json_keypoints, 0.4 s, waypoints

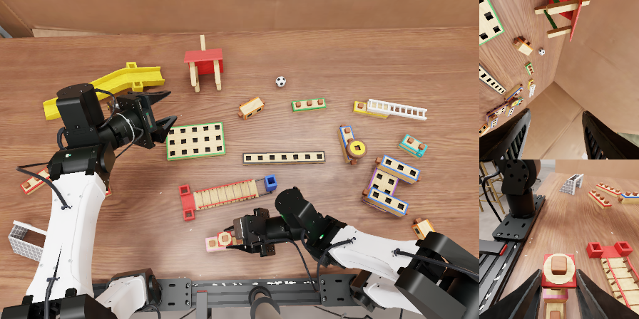R 118 55 91, -8 92 -39, 99 11 6, 30. L 371 177 251, 64 -64 -43, 64 14 75, 53. Camera 27 32 872, 34 0 -94, -2 -100 -1
{"right": {"points": [127.5, -55.0, 138.7, 92.7, 52.0, 90.0, 142.7, 57.7, 92.9]}, "left": {"points": [294.3, 253.2, 303.1, 394.4, 181.5, 278.9, 347.2, 171.6, 223.9]}}

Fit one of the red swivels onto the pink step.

{"right": {"points": [128.4, -53.2, 133.7, 108.0, 53.0, 80.7, 127.8, 55.3, 81.4]}, "left": {"points": [294.4, 253.2, 303.3, 394.4, 181.4, 278.9, 347.2, 171.7, 223.9]}}
